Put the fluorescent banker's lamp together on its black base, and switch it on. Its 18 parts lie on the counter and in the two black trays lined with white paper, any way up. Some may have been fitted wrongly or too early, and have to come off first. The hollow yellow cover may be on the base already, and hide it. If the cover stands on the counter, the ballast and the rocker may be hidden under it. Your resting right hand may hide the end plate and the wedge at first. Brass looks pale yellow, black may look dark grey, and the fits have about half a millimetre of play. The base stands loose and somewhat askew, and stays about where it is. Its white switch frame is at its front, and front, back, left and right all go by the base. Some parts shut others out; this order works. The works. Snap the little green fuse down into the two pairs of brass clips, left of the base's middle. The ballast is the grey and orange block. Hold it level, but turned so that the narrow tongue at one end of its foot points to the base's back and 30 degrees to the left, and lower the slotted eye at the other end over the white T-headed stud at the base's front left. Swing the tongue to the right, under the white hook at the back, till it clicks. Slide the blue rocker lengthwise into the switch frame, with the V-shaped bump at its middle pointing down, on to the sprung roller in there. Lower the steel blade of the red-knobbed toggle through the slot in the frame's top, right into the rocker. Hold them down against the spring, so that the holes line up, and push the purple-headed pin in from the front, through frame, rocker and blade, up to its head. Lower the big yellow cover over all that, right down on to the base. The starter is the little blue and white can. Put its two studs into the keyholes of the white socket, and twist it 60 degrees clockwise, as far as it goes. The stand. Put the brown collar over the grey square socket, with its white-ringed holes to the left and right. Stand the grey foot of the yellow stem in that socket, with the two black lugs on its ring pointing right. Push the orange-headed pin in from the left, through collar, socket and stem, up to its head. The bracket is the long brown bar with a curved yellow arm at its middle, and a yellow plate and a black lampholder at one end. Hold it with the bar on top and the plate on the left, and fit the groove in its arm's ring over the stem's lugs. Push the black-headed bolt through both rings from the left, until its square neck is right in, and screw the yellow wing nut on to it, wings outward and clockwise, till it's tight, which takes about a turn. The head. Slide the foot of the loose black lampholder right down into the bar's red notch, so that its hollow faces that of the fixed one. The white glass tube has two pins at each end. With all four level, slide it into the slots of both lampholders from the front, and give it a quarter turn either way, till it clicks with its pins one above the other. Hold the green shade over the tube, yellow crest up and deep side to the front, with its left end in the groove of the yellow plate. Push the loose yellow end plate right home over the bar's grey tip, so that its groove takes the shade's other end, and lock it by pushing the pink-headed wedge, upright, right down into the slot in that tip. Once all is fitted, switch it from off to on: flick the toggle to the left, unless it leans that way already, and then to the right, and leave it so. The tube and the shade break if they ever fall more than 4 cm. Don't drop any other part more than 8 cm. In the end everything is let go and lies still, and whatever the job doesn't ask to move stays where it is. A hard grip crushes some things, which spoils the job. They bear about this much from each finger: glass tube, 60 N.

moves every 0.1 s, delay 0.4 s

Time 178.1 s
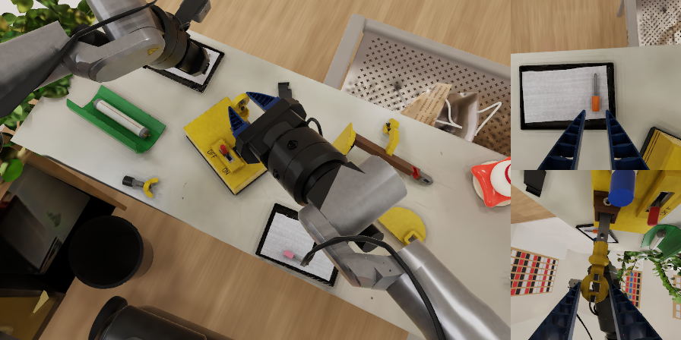C574 R495647323451549572424517437035e562596216 L469676359518591537590500456026e408603292

hold
R500505500
R500510500
R500515500
R500516499
R500516499
R500515500
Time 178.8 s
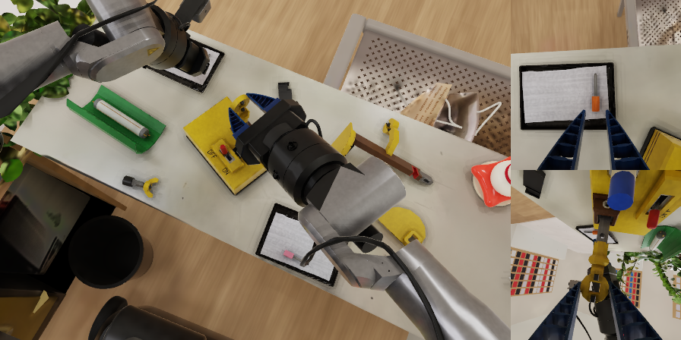C574 R495648323451549572424517437035e561597216 L469676359518591537590500456026e408603292

R500513500
R500510500
R500505499
R500502499
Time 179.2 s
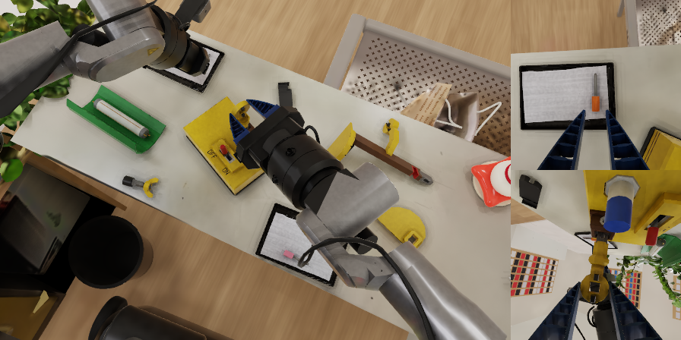C574 R495654323451549572424517437035e561600217 L469676359518591537590500456026e408603292

hold
hold
R500501500500500500514
R500501500500500500511
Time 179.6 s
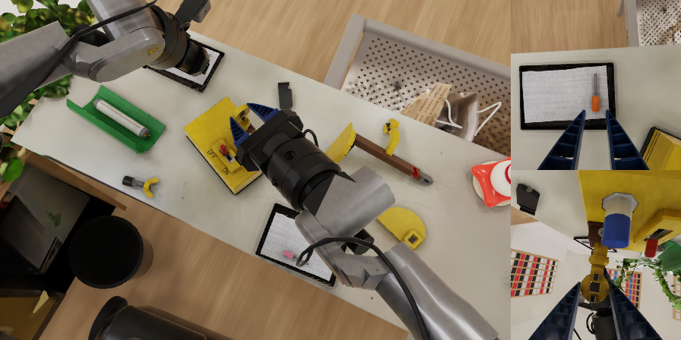C574 R495656323451549572424517437035e560602217 L469676359518591537590500456026e408603292

R500500500500500500509
hold
hold
hold
hold
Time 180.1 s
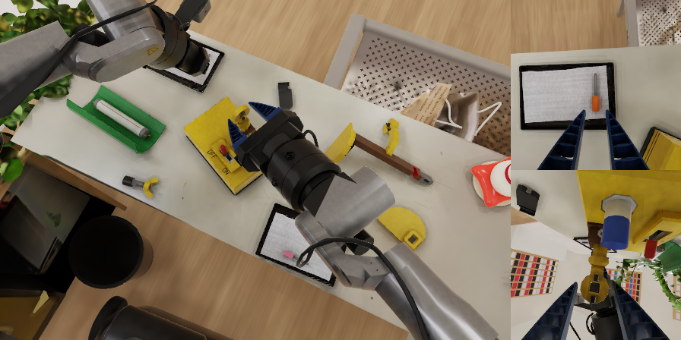C574 R495657323451549572424517437044e560602217 L469676359518591537590500456026e409603292

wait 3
L501509502
L502519504
L501522504
L499520503
L499512502
L499506500
L499502500500500499474
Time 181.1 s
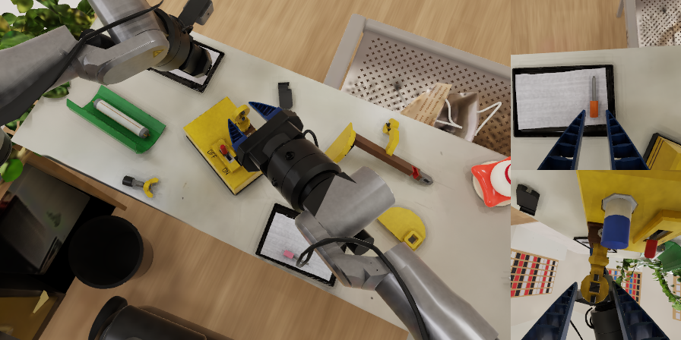C574 R495657323451549572424517437044e560602217 L470681360518591537590500456026e411605291

L500501500500500499474
L498501500500500500487
L499501500500500500490
L499501500500500500490
